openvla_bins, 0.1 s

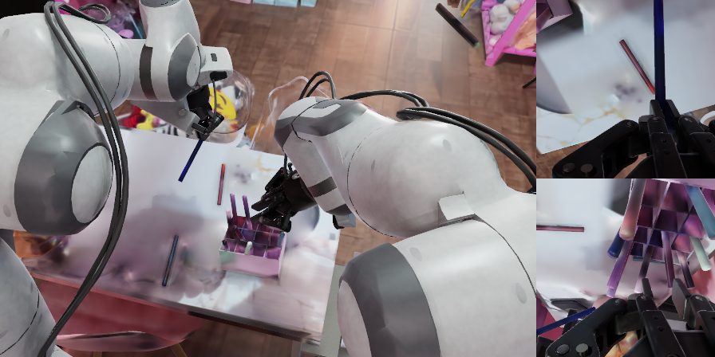R -20 69 967, -64 39 66, -7 83 -56, 25. L -141 -97 1049, 7 55 83, -82 -44 36, 9. Camera 969, 0 -62 -79

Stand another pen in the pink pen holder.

134 126 121 128 131 132 91 133 131 121 133 135 129 0
